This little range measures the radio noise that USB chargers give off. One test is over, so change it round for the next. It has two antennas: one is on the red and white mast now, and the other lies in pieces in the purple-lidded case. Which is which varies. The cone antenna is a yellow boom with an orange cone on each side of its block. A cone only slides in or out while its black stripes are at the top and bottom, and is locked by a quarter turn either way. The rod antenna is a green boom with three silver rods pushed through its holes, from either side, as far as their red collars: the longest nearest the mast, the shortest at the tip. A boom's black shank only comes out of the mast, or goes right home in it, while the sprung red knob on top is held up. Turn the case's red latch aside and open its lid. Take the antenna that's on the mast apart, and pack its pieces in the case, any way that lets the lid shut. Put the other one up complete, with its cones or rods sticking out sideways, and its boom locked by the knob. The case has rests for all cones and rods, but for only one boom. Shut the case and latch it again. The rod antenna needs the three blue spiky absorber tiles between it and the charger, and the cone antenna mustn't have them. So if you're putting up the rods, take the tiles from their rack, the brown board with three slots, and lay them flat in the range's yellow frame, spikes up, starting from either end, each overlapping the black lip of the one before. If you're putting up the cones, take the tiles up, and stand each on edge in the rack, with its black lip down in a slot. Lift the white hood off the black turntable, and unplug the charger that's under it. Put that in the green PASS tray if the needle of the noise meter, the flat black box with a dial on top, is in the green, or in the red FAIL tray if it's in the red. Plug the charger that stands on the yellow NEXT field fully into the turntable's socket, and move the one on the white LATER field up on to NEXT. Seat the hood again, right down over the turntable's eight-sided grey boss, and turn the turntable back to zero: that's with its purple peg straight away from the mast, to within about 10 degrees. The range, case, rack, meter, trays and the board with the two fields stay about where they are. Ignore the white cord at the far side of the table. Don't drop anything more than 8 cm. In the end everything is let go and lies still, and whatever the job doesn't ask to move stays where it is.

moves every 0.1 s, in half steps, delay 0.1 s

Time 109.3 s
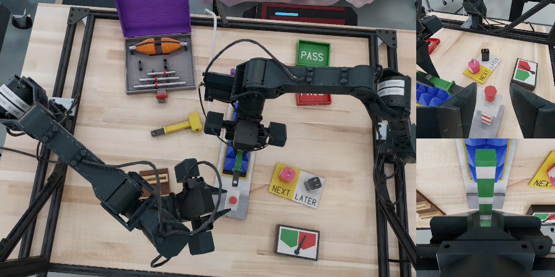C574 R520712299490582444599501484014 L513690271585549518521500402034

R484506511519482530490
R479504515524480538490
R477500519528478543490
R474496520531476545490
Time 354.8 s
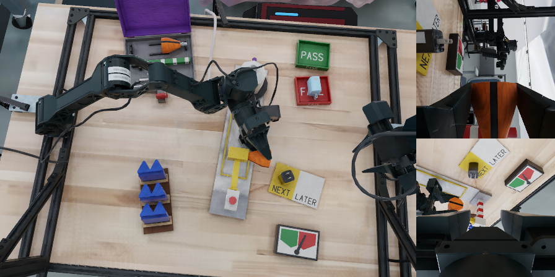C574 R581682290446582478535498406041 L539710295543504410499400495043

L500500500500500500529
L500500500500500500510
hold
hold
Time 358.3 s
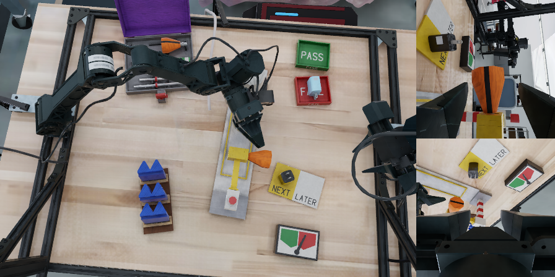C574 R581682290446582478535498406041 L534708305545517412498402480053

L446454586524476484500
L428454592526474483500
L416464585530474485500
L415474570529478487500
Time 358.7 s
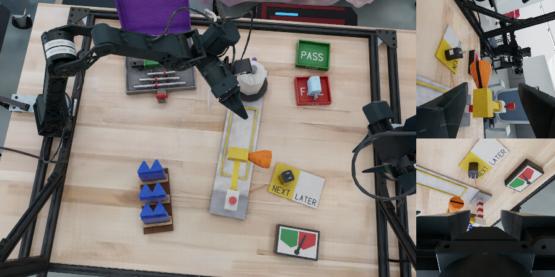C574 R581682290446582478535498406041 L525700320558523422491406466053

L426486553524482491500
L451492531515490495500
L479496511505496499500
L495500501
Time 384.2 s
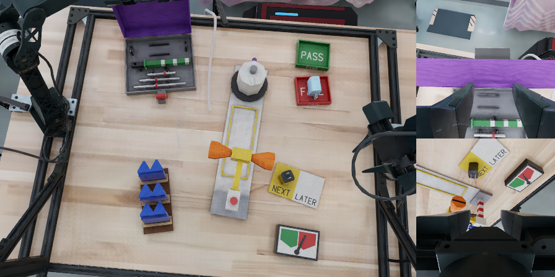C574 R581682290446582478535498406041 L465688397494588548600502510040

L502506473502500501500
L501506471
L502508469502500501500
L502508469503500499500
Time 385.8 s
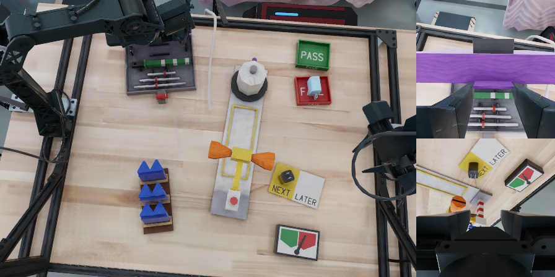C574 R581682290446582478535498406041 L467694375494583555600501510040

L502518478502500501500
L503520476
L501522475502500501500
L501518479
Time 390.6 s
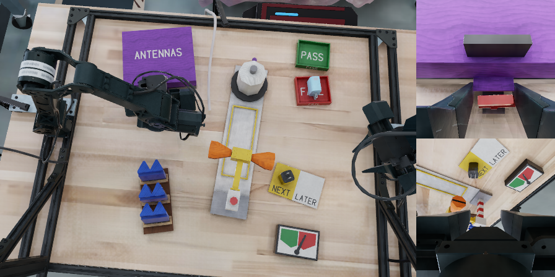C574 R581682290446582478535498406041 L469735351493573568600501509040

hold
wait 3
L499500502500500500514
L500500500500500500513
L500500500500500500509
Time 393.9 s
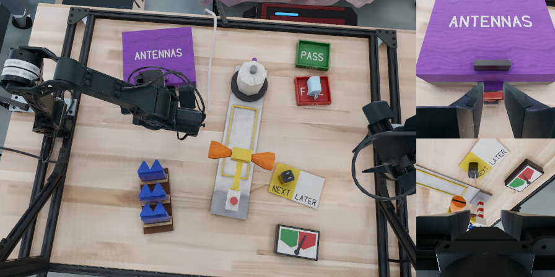C574 R581682290446582478535498406041 L470722348493573568600502508020

L497498501489516519500
L497496501486518520500
L497496501482520522500
L497494501479524523500
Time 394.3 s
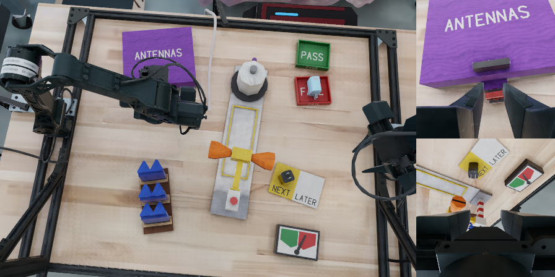C574 R581682290446582478535498406041 L469721348490578562599515497020

L496492502479528523500
L496492500479530523500
L497490501477530523500
L496490500475532522500
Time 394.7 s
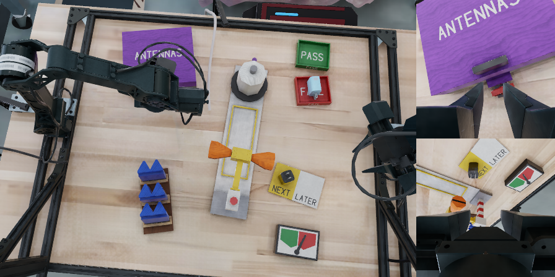C574 R581682290446582478535498406041 L469719348488585551593528475020

L496488500474536520500
L498486499476538516500
L501486498477536514500
L498486499478536513500
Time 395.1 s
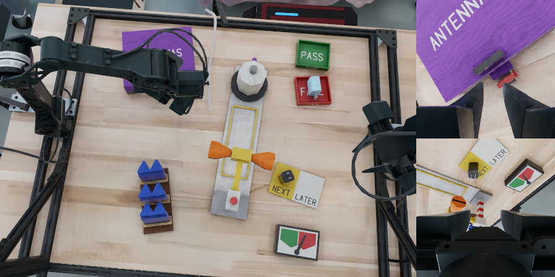C574 R581682290446582478535498406041 L468716349487591538579533448020

L498484499478534510500
L498486499480534506500
L499486497482530506500
L499486497485528505500
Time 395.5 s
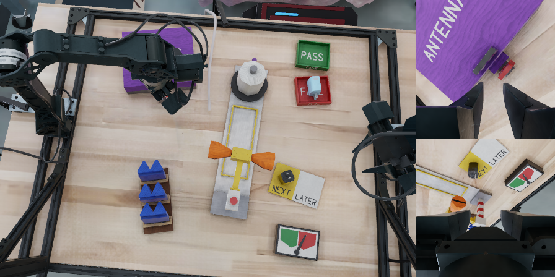C574 R581682290446582478535498406041 L468713349489596527563527427020

L501488498487524502500
L498490499490520501500
L500492500493514500500
L500496500496508500500
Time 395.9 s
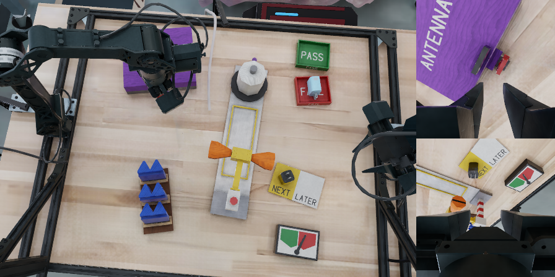C574 R581682290446582478535498406041 L468711349492598520550521416020

hold
hold
hold
hold
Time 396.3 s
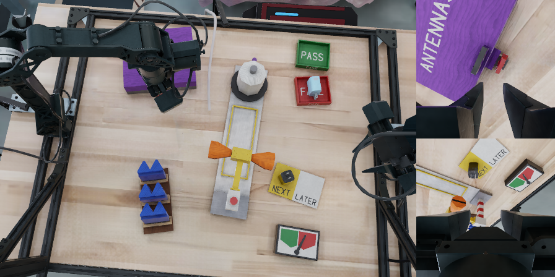C574 R581682290446582478535498406041 L468711349492598518548520415020

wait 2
L500504500499504502500
L503514499495512501500
L505528499490522501500
L505540499487530499500
L505544499483536497500
L505544499483538497500
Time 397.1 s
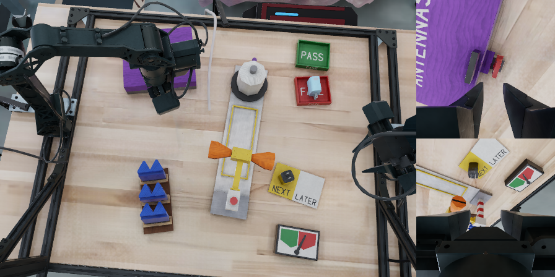C574 R581682290446582478535498406041 L469717349495599512534513407020

L504540500486534496500
L501534498489528496500
L501520498493518496500
L500508500498508499500
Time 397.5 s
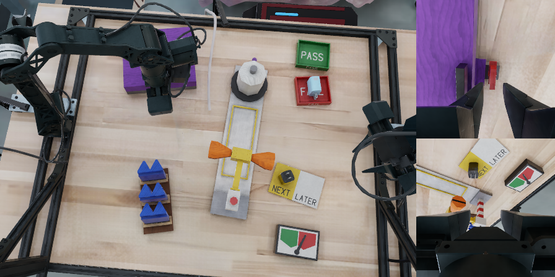C574 R581682290446582478535498406041 L470724349500600502513502401020

hold
hold
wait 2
L500506500
L502510501
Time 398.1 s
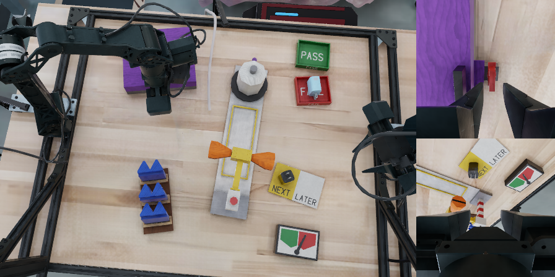C574 R581682290446582478535498406041 L470725348501600502512502401020

L500512500
L500510500
L500510500
L499510502
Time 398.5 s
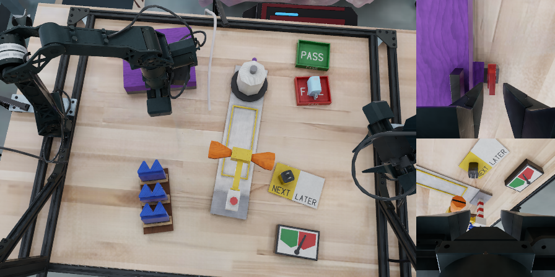C574 R581682290446582478535498406041 L470726348500600502512502401020

L500510500
L500510500
L500510500
L499512502
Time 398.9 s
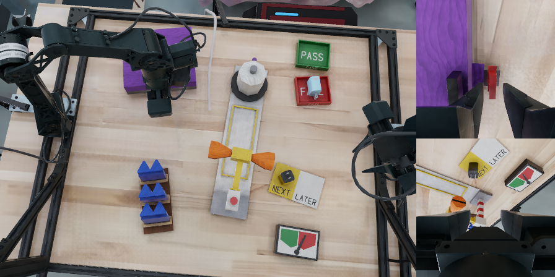C574 R581682290446582478535498406041 L470729348500600502512502401020

L500510500
L500510500
L500508500
L499506502500500500495
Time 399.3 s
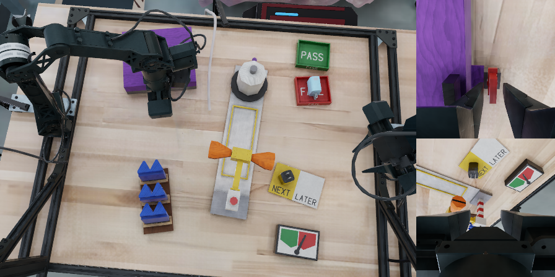C574 R581682290446582478535498406041 L470730348500600502512502401020

L500502500500500500495
L500500500500500500491
L500500500500500500492
L500500500500500500494
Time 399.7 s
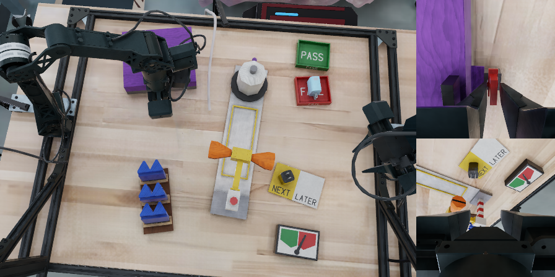C574 R581682290446582478535498406041 L470731348501600502512502401011

L500500500500500500495
L500500500500500500495
L500500500500500500495
L500500500500500500495
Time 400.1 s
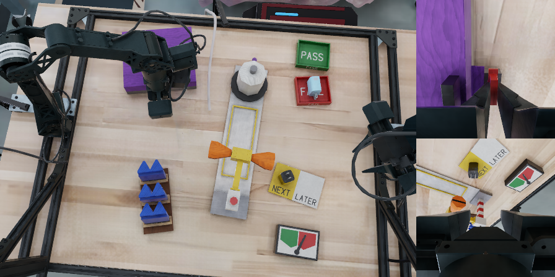C574 R581682290446582478535498406041 L470731348501600502512502401007

L500500500500500500505
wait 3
L500500500498464499500
L500500500498428499500
L500500500497410498500
L500498500497412498500
L500500500498412499500
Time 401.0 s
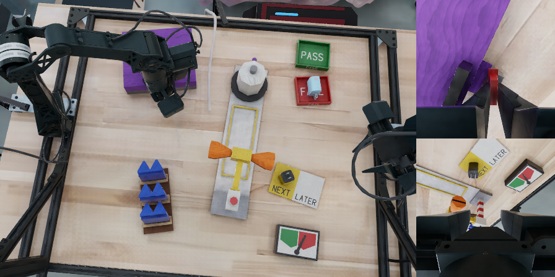C574 R581682290446582478535498406041 L469731348500600502555501417007

L500500500498410499500
L500500500498412499500
L499500502497412498500
L500500500497412498500
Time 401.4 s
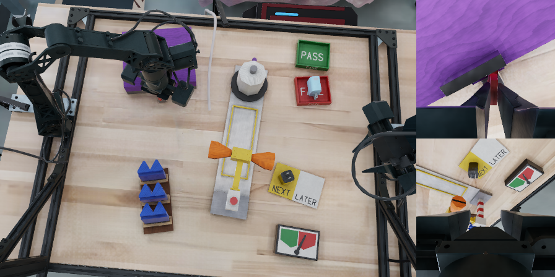C574 R581682290446582478535498406041 L469731347499600501590502457007

L499500502498410499500
L499500502500446500500
L500500500500482500500
hold
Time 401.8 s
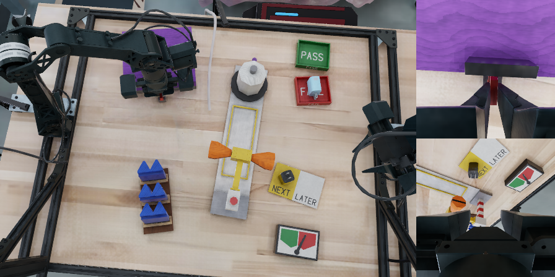C574 R581682290446582478535498406041 L469731347498600500599502512007

hold
hold
L499500502500500500514
L500500500500500500509
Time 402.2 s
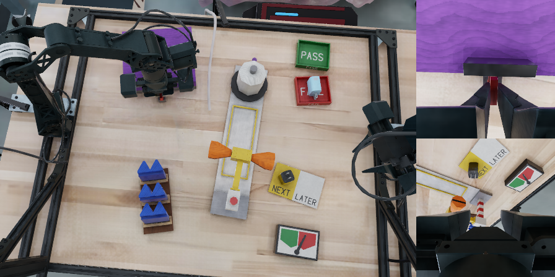C574 R581682290446582478535498406041 L469731347498600500599502510008

L497458501500500500540
L497416498500500500540
L498436499500500500537
L500480500500500500518
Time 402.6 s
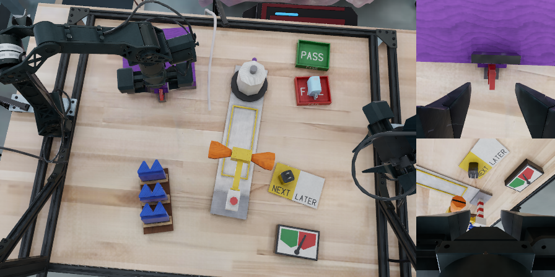C574 R581682290446582478535498406041 L469723347498600501599502511046

L502500501500500500506
hold
hold
hold
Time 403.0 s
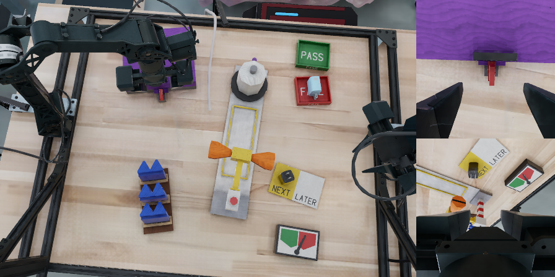C574 R581682290446582478535498406041 L469720347498600501599502510064

hold
hold
hold
hold
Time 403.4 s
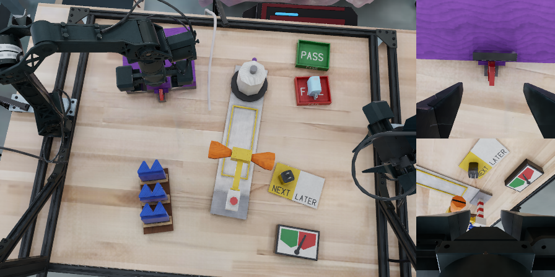C574 R581682290446582478535498406042 L469720347498600501599502510064

hold
hold
hold
hold
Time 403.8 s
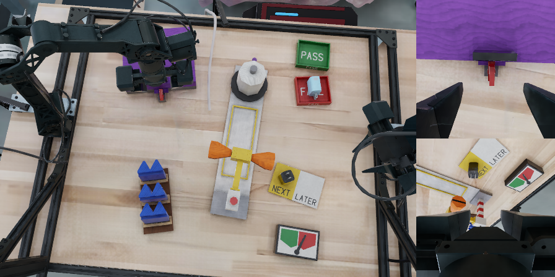C574 R581682290446582478535498406042 L469720347498600501599502510064

hold
hold
hold
hold
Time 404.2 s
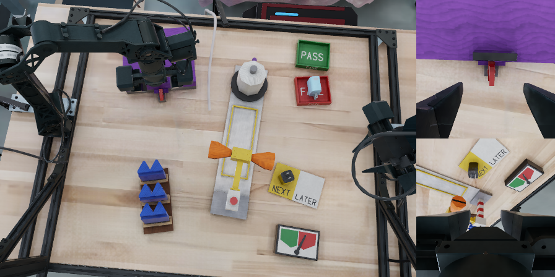C574 R581682290446582478535498406042 L469720347498600501599502510064

done
